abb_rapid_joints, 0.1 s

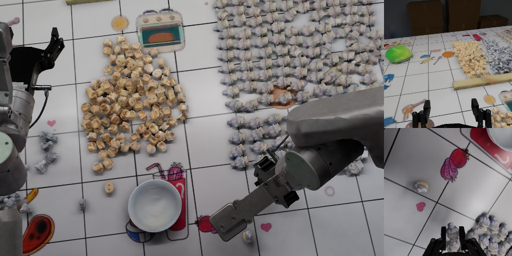R joints 96 37 -135 -119 29 36 26, 273 -123 44, 4 14 -99, 87 48 10, 21. L joints 0 14 1 -102 -10 28 -4, 563 247 148, 95 -11 -29, -12 -99 -4, 70. Camera 126 27 874, 31 -4 -95, -13 -99 0
T_ROB_R: MoveAbsJ [96.4,36.6,-134.6,-119.2,29.4,35.7,25.7], vmax, fine, tool0;
T_ROB_R: g_MoveTo 21.4;
T_ROB_L: MoveAbsJ [0.0,13.5,0.9,-101.7,-10.4,28.1,-4.1], vmax, fine, tool0;
T_ROB_L: g_MoveTo 70.0;

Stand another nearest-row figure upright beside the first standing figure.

T_ROB_R: MoveAbsJ [95.7,45.9,-135.8,-120.0,29.4,26.1,24.4], vmax, fine, tool0;
T_ROB_R: g_MoveTo 15.8;
